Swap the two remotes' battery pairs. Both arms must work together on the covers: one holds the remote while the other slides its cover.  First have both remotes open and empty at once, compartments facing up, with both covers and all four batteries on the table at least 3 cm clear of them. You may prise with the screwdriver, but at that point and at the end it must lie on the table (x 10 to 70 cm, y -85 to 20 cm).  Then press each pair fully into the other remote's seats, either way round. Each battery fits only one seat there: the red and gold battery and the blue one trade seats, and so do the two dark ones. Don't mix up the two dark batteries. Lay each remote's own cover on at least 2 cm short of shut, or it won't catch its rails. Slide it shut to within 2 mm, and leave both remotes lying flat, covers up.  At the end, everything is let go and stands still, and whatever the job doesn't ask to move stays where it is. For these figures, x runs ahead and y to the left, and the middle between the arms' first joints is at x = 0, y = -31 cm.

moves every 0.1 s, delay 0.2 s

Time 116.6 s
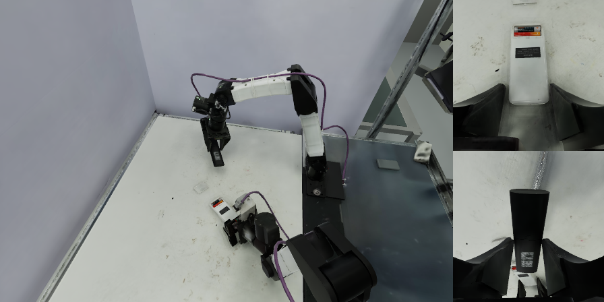C546 R489688428483597518596512525040 L505705361442536574579500562067

R509507485499499499490 L513476490497503499500
R517508472499498499490 L520473488500504500500
R524508463499497499490 L522469490505505502500
R524503459499497500490 L528468493509507503500
R521500462500498502490 L532468494513508504500
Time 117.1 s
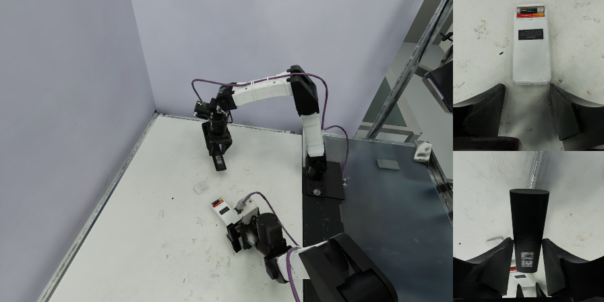C546 R493691422485598517596510528040 L510705352445547569579503561067

R520503465500498502490 L534468495516509505500
R522506464 L536467496517509505500
R523507465501498500490 L536466497518509505500
R523507466 L535466497518508504500
R523506466501499500490 L532468498519507504505
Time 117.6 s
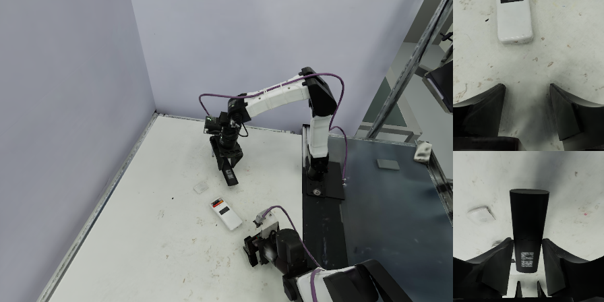C546 R502692404482597514593512535040 L527705341454546576586502551067

R524507466502499500490 L528469499519506503505
R523507468 L524470501519504503500
R524508468503500500490 L514470507517502502500
R524508469503500500490 L505470513516500502500
R523508471503500500490 L498470517515498501500
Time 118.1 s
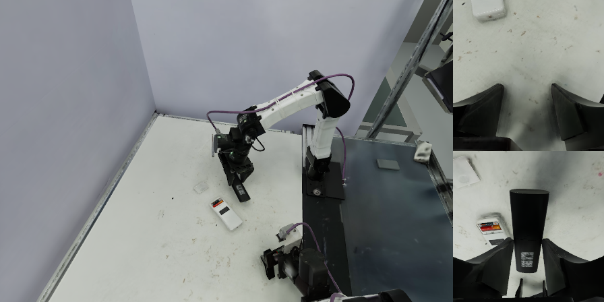C546 R511693388481598512591512540040 L538705334461542582591501542071

R524508470503500500490 L497470517515498501500
R524508470503500500490 L497470517515498501500
R524508471 L498470517515498501500
R520514477503501500490 L498470518515498501500
R516518485503502500490 L498470518515498501500
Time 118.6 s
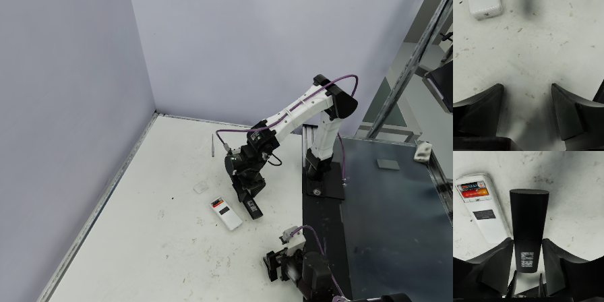C546 R519695373480597511588513545040 L538705334461541582591501542071

R512521493503503500490 L498470518515499501500
R508519497504503500490 L497470518515499501500
R504518501504503500490 L497470518515499501500
R502519504504502500490 L498470518515499501500
R502522507504502499490 L498470518514499501500
